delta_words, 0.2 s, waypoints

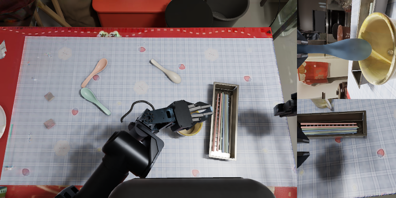R 414 719 176, -26 97 4, 96 26 -14, 15. L 178 708 176, 92 32 24, -24 -1 97, 17. Camera 908, 0 96 29, 100 0 0

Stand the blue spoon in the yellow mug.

R right 0 tipaway 0 open 1 L right 1 down 39 tipnear 1 close 17
